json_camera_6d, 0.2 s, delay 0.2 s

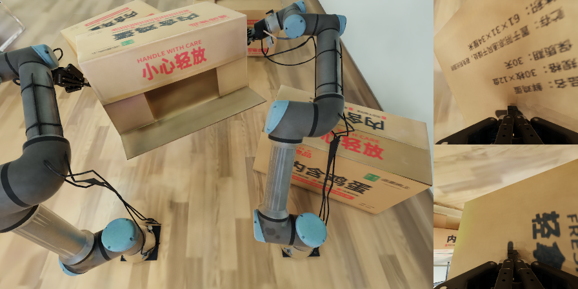R 78 -475 1026, -87 23 44, -12 75 -65, 0. L -493 -237 861, 83 12 54, 51 -55 -66, 0. Camera 1060, -2 -56 -83
{"right": {"position": [0.078, -0.475, 1.026], "rotation": [0.480, 0.614, 0.626, -0.121, 0.754, -0.646], "gripper": 0.000}, "left": {"position": [-0.493, -0.237, 0.861], "rotation": [-0.215, -0.829, 0.517, 0.509, -0.547, -0.665], "gripper": 0.000}}

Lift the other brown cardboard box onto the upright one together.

{"right": {"position": [0.143, -0.494, 0.966], "rotation": [0.380, 0.775, 0.506, -0.267, 0.615, -0.742], "gripper": 0.000}, "left": {"position": [-0.431, -0.283, 0.821], "rotation": [-0.265, -0.756, 0.599, 0.468, -0.644, -0.606], "gripper": 0.000}}
